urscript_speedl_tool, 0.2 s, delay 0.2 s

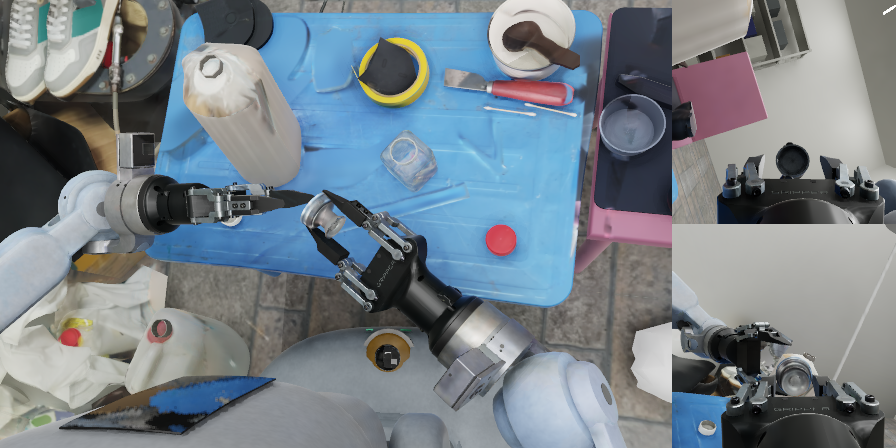R -188 633 142, -75 2 66, 60 -40 69, 40. L -221 634 157, 97 -21 -8, -22 -93 -28, 62. Camera 1333, -26 95 19, 96 26 0

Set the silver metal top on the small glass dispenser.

speedl(in_tool([-0.041, 0.029, 0.008, 0.69, 0.00, -1.46]), a=5) # right
rq_move(192) # right
speedl(in_tool([-0.010, -0.056, 0.002, 0.35, 0.05, 0.54]), a=5) # left
rq_move(102) # left
